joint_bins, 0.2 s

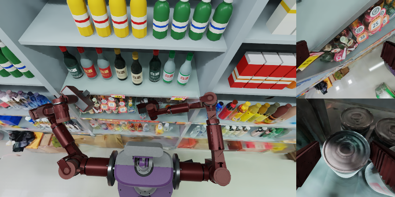R joints 17 95 -20 -94 47 64 98, 553 34 73, 76 26 -59, 33 -94 1, 61. L joints -25 51 -43 -114 -99 127 -36, 378 373 381, 57 0 -82, -52 -77 -37, 92. Camera -116 -22 1194, 53 2 -85, 5 -100 1

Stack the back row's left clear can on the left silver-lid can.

128 127 128 129 128 127 127 168 128 128 128 128 128 128 128 255
